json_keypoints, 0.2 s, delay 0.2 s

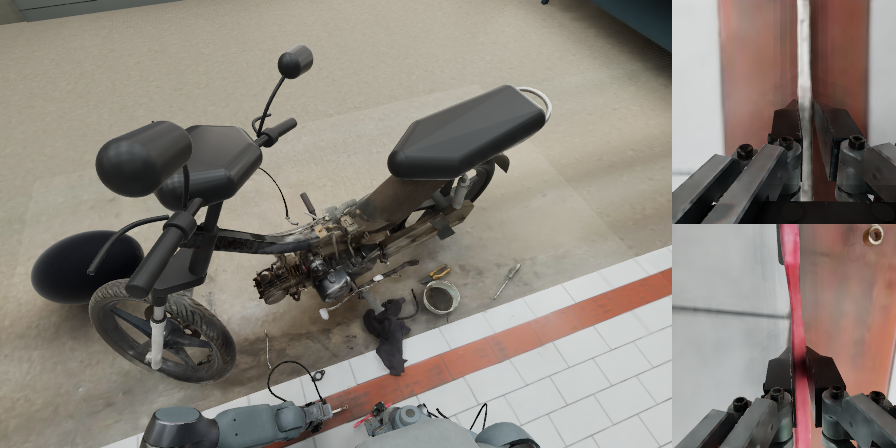R 172 -83 83, 24 22 -95, 94 20 28, 9. L 213 96 74, 2 -34 -94, -100 -6 0, 11. Camera 112 74 1493, 53 -14 -83, -26 -96 0
{"right": {"points": [143.7, -109.4, 196.4, 158.8, -85.9, 78.8, 186.1, -79.9, 87.1]}, "left": {"points": [210.5, 136.6, 187.1, 197.2, 94.9, 74.3, 228.0, 96.7, 74.2]}}

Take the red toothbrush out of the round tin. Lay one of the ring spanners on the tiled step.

{"right": {"points": [150.4, -106.4, 185.7, 170.6, -81.9, 69.6, 189.3, -77.8, 75.4]}, "left": {"points": [212.1, 133.8, 178.7, 204.4, 92.1, 65.9, 224.4, 93.3, 65.9]}}
